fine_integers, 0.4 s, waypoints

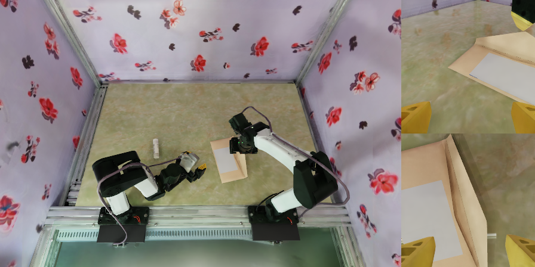R 264 -191 92, 26 -4 -96, 0 -100 4, 59. L 218 4 75, 69 -66 -29, -70 -72 -2, 66. Camera -175 -1 960, 51 -1 -86, -1 -100 0
26392,-19073,9152,30728,32,4133,5905,21841,398,7498,20540,-8466,15401,6562

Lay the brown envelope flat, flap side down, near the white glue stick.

26557,-19459,6247,31059,3404,5107,5990,21770,627,7716,20494,-8203,15463,6560
